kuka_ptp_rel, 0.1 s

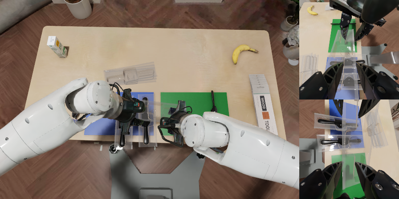R joints 13 -53 -30 -107 60 40 14, 440 -28 139, 30 32 -90, 95 -4 30, 31. L joints -11 -41 21 -97 -51 32 -49, 434 85 187, 3 -46 -89, -100 -5 -1, 32. Camera 293 32 854, 29 3 -96, 7 -100 -1

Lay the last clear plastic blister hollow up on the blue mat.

R: GRIP(29.0)
L: GRIP(29.0)
